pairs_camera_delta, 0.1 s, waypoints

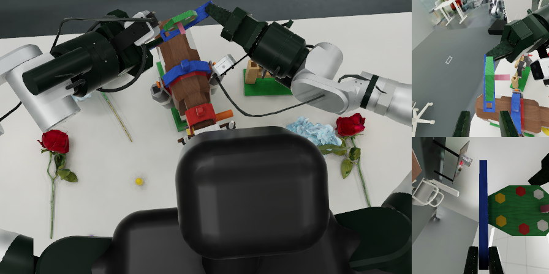R 15 -254 827, -84 -54 6, -22 24 -95, 10. L -107 -192 774, 60 -49 63, 52 84 16, 31. Camera 1192, 0 -22 -98

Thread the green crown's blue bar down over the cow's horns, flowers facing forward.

R: position x=-13 y=-7 z=-3 rotation rx=+3.5 ry=+0.7 rz=-2.1 grip=-10 | L: position x=-1 y=+0 z=+0 rotation rx=+0.3 ry=+0.0 rz=+0.1 grip=-1
